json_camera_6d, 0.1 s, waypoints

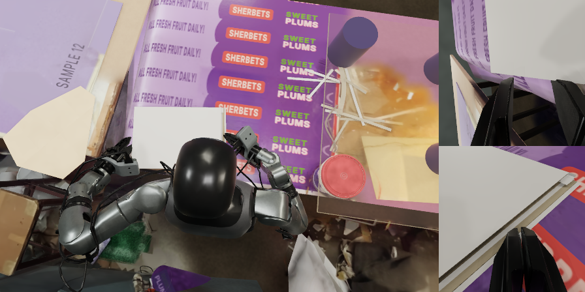R 25 -32 943, -75 -48 45, 65 -68 34, 0. L -287 -10 916, 39 -63 67, -7 71 70, 29. Camera 928, 2 -19 -98
{"right": {"position": [0.025, -0.032, 0.943], "rotation": [-0.145, -0.550, -0.823, 0.649, -0.681, 0.341], "gripper": 0.000}, "left": {"position": [-0.287, -0.010, 0.916], "rotation": [0.920, 0.315, -0.231, -0.066, 0.709, 0.702], "gripper": 0.029}}

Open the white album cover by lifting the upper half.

{"right": {"position": [0.025, -0.031, 0.943], "rotation": [-0.144, -0.551, -0.822, 0.637, -0.687, 0.348], "gripper": 0.000}, "left": {"position": [-0.282, -0.015, 0.899], "rotation": [0.907, 0.350, -0.234, -0.068, 0.670, 0.739], "gripper": 0.030}}
